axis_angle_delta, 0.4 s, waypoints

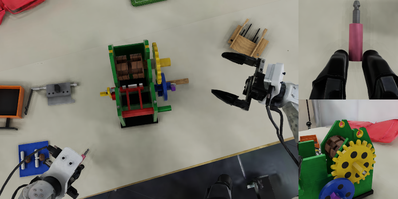R 317 -174 207, 55 83 11, 83 -55 -1, 80. L 234 196 44, 37 -39 -84, -78 -63 -5, 10. Camera 149 32 835, 24 -7 -97, -27 -96 0

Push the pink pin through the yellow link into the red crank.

right position: 0.0 0.0 0.0; gripper: 8.1
left position: 4.9 -1.7 1.3; rotation: 0.17 -0.98 -0.12 29.3; gripper: 0.0
